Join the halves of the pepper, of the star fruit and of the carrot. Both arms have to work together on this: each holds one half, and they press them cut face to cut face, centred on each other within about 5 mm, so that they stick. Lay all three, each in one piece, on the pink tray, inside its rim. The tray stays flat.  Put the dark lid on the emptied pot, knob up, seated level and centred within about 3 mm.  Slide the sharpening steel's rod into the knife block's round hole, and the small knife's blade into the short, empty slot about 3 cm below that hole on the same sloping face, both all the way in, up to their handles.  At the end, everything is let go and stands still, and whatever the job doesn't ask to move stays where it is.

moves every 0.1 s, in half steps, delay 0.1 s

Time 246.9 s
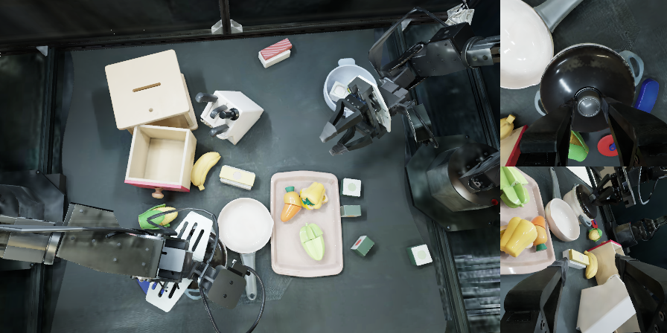C576 R538645294429525434450417523048 L478662244512599495458500409025

L500504498
hold
hold
hold
hold
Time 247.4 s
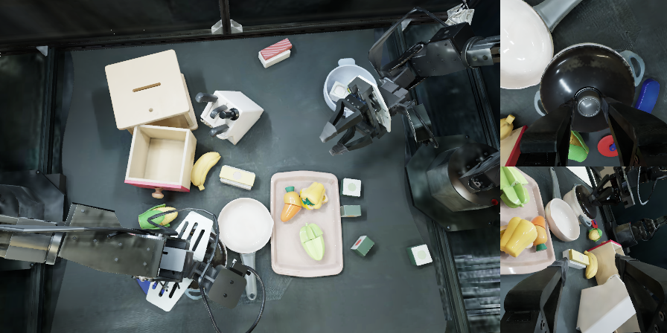C576 R538645294429525434450417523048 L478662244512599495458500409025

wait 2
L500500498500500500524
L500500500500500500524
L500500500500500500520
hold
L500494500
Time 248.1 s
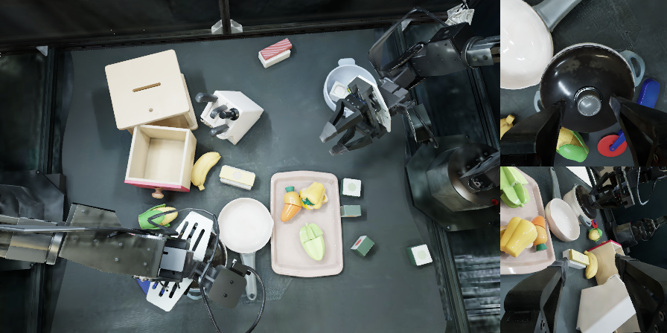C576 R538645294429525434450417523048 L478662244512599495458500409047

L498488500
L498474498
L502460500
L504430500
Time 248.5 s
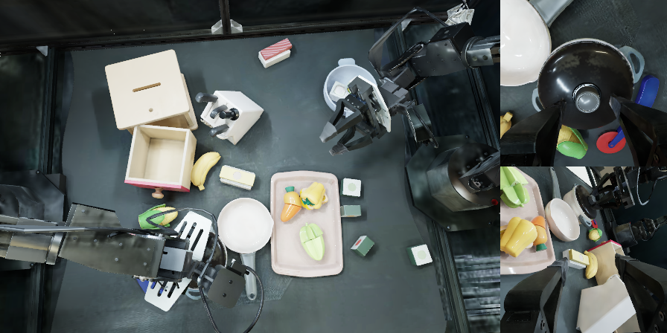C576 R538645294429525434450417523048 L476662244509600495458499409047

L506404499501500494500
L506394503501500492500
L504394502501500494500
L502416500499498494500
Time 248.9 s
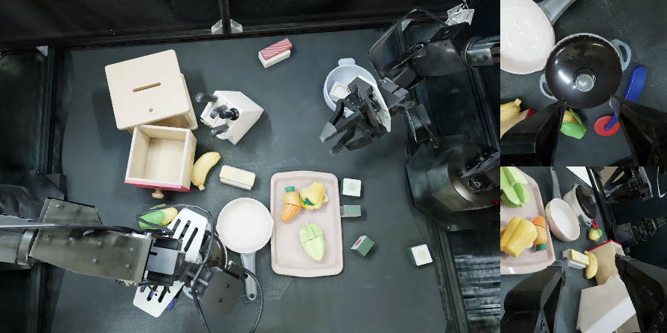C576 R538645294429525434450417523048 L476648244509599495457500410047

L504436500499498494500
L506460503
L506472501
L506478501
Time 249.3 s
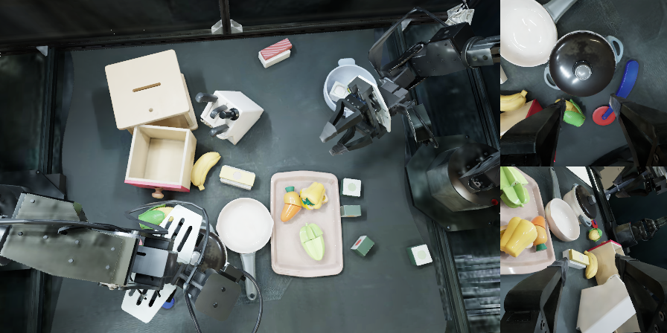C576 R538645294429525434450417523048 L476643244509599495457500410047

L506480501
L506480501
L506480501
L506484501
L504490500
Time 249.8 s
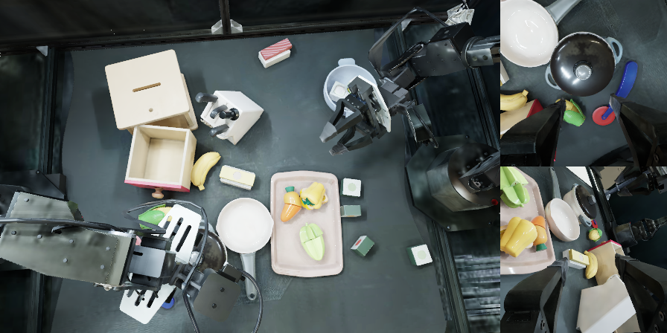C576 R538645294429525434450417523048 L476641244511599495458500409047

L502496502
hold
hold
hold
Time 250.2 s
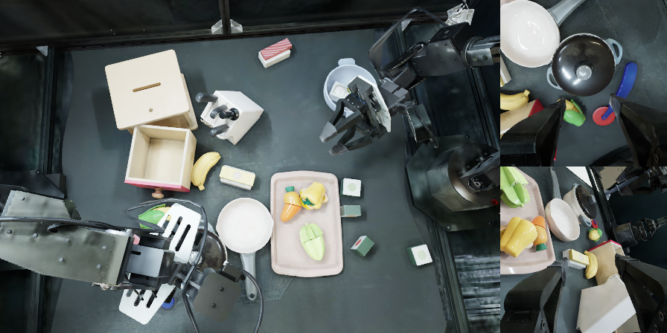C576 R538645294429525434450417523048 L476640244512599495458500409047

hold
hold
hold
hold
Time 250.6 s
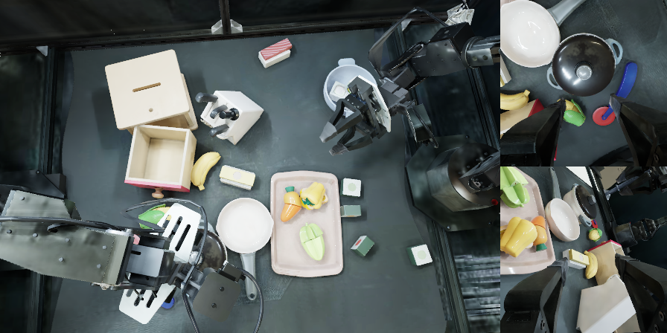C576 R538645294429525434450417523048 L476640244512599495458500409047

hold
hold
hold
hold
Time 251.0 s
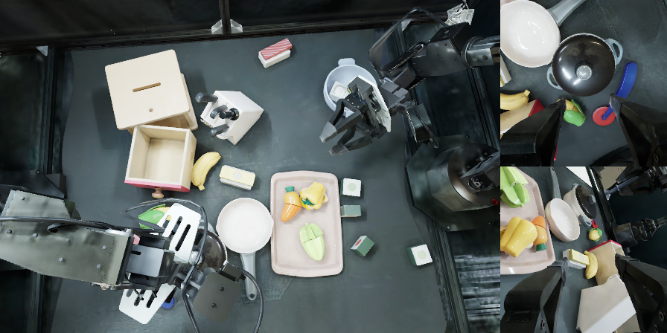C576 R538645294429525434450417523048 L476640244512599495458500409047

hold
hold
hold
hold
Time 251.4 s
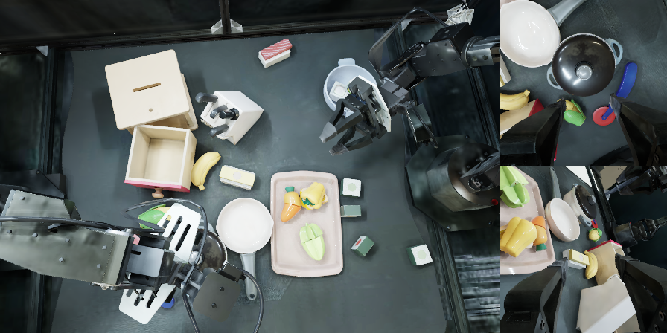C576 R538645294429525434450417523048 L476640244512599495458500409047

done
